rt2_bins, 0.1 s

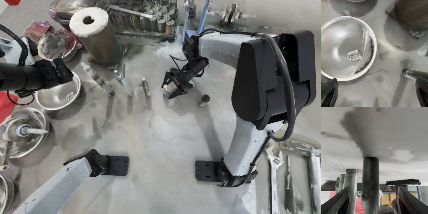R 312 -14 50, -35 62 -70, -86 -50 -1, 60. L 271 358 200, 48 23 -85, 43 -91 -1, 97. Camera 77 -5 540, 31 4 -95, 5 -100 -2

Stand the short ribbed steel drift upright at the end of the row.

0 126 111 137 126 128 122 99 128 128 128 128 128 128 1
